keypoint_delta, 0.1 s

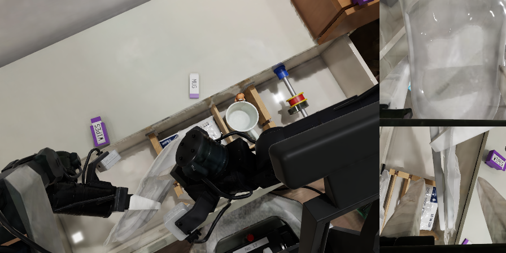R -31 597 -8, -61 79 -10, -64 -42 64, 58. L -98 651 -49, 79 59 -15, 61 -79 11, 86. Camera 762, 0 98 19, 100 0 0

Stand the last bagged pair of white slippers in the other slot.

R493508495508502493498500495 L500500500476531495524469504
